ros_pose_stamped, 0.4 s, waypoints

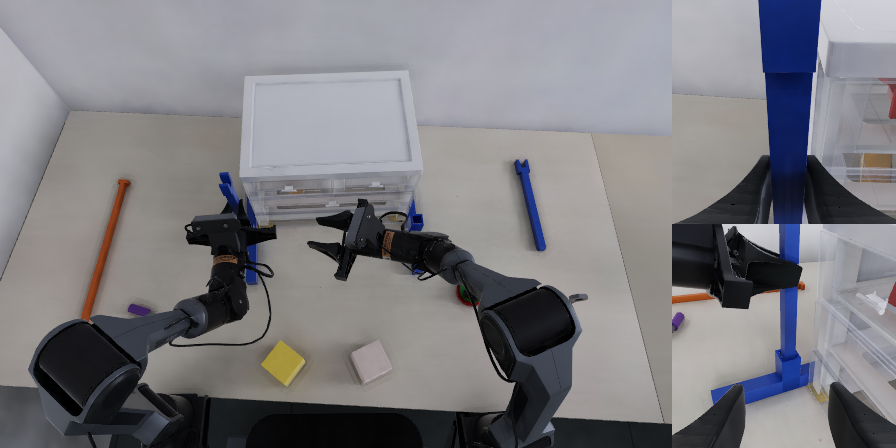R 337 44 167, 23 93 -27, 97 -24 0, 44. L 380 210 179, 96 12 -27, 12 -99 0, 16. Camera 10 -6 937, 41 2 -91, 5 -100 0
right_pose: {position: {x: 0.3374, y: 0.0440, z: 0.1670}, orientation: {x: -0.628, y: -0.491, z: -0.475, w: 0.373}}
right_gripper: {position: 0.0444}
left_pose: {position: {x: 0.3797, y: 0.2100, z: 0.1786}, orientation: {x: -0.795, y: -0.049, z: -0.604, w: 0.036}}
left_gripper: {position: 0.0159}

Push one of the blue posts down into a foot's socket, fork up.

right_pose: {position: {x: 0.3375, y: 0.0440, z: 0.1670}, orientation: {x: -0.628, y: -0.491, z: -0.475, w: 0.372}}
right_gripper: {position: 0.0445}
left_pose: {position: {x: 0.3797, y: 0.2092, z: 0.1624}, orientation: {x: -0.796, y: -0.049, z: -0.603, w: 0.036}}
left_gripper: {position: 0.0000}
